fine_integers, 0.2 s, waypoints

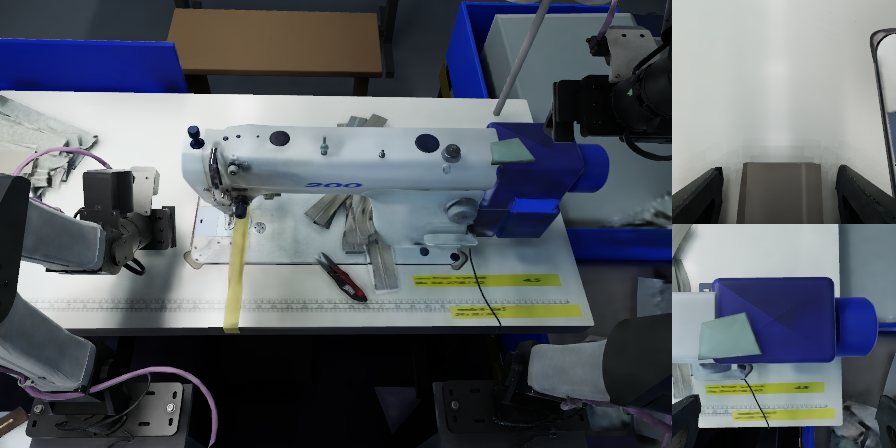R 276 -337 318, 47 -2 -88, -1 -100 2, 90. L 318 283 23, 66 0 -75, 0 -100 0, 57. Camera -134 -1 758, 52 -4 -85, -2 -100 4
27622,-33686,31844,30279,-141,7532,8960,31758,28297,2254,29392,-31,11042,5716

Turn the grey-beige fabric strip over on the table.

27621,-33688,31854,30278,-143,7537,8960,31856,28315,2303,29386,-36,11061,5614
